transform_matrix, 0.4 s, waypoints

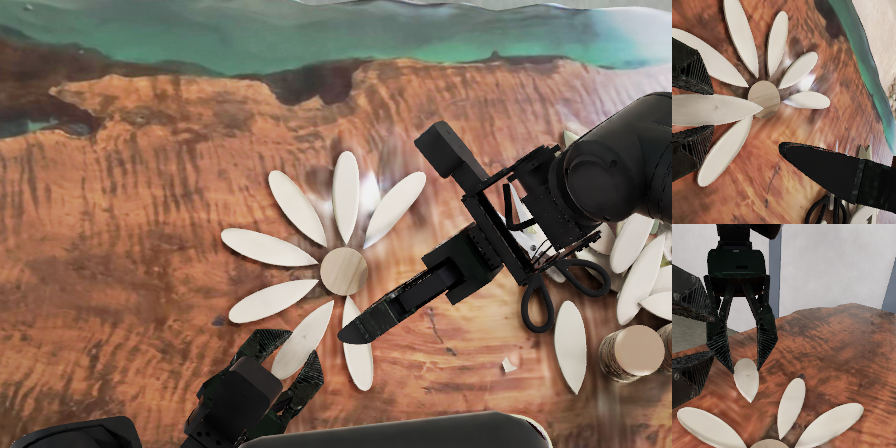R 216 -7 127, -41 79 -46, 30 -36 -88, 29. L 208 53 55, 53 -46 -71, -66 -75 0, 30. Camera 160 14 1187, 16 -1 -99, -7 -100 0
right matrix: 0.861 0.298 -0.411 0.216 0.501 -0.363 0.786 -0.007 0.085 -0.883 -0.462 0.127; gripper: 0.029
left matrix: 0.530 -0.664 0.528 0.208 -0.474 -0.748 -0.465 0.053 0.703 -0.004 -0.711 0.055; gripper: 0.030

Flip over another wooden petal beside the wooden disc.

right matrix: 0.863 0.296 -0.410 0.207 0.499 -0.362 0.787 0.007 0.084 -0.884 -0.460 0.120
left matrix: 0.235 -0.839 0.490 0.175 -0.462 -0.540 -0.703 0.075 0.855 -0.061 -0.515 0.087; gripper: 0.019
